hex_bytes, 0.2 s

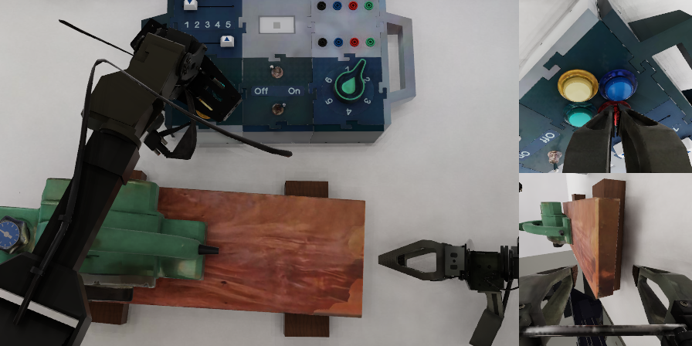R 185 833 26, -92 40 5, 40 92 -1, 69. L -78 802 278, 9 97 23, -73 -9 68, 0. Camera 907, 0 98 17, 100 0 0

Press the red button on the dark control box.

8008008008008008000007CB8016D581582E7FCFFF
